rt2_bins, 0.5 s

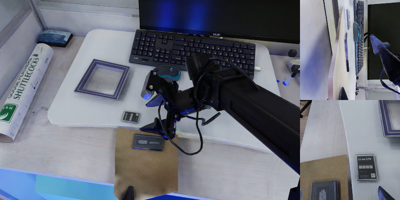R 395 16 74, -7 80 -59, 99 -1 -13, 80. L 220 26 15, 99 0 -11, 11 0 99, 4. Camera 86 -42 559, 60 10 -80, 16 -99 0

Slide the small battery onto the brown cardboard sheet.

0 138 134 134 117 123 124 23 126 155 130 128 132 131 255
